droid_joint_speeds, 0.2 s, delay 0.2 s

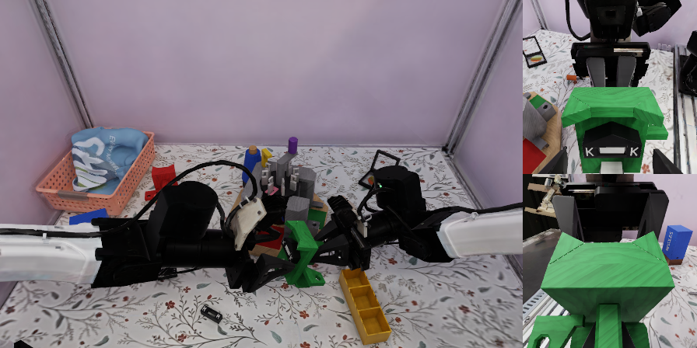R joints 37 94 44 25 -71 -22, 194 -61 185, -30 94 -13, 95 31 -1, 14. L joints -62 83 52 7 9 3, 179 -10 211, 27 -88 -40, -95 -30 1, 67. Camera -171 12 679, 76 2 -65, 2 -100 0

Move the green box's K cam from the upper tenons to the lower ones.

[0.00, 0.00, 0.00, 0.00, 0.00, 0.00, 1.00, 0.00, -0.01, 0.00, -0.01, 0.00, 0.00, 0.28]
